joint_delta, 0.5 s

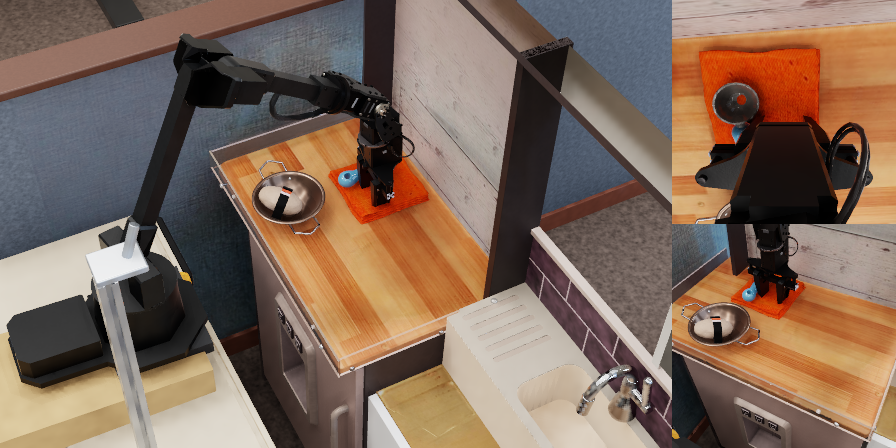R joints 13 26 8 2 52 15, 365 86 23, 2 1 -100, -4 -100 -1, 36. Camera -128 -867 1079, 29 63 -72, 91 -42 -1

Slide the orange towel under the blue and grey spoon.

R475498514499494489501
